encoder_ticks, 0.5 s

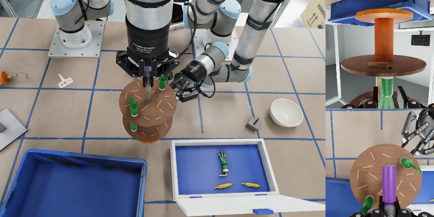R joints 114 -64 45 -72 -90 203, 569 6 408, 0 0 -100, 0 100 0, 15. L joints -87 -126 -135 83 44 -182, 507 64 236, 72 -69 0, 69 72 1, 30. Camera 878 10 813, -50 6 -86, 2 100 6
3340,1324,2556,1227,1020,4356,15,1055,617,512,2995,2549,-22,30

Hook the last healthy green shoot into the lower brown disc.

3340,1324,2556,1227,1020,4356,0,1106,747,448,2776,2465,296,30
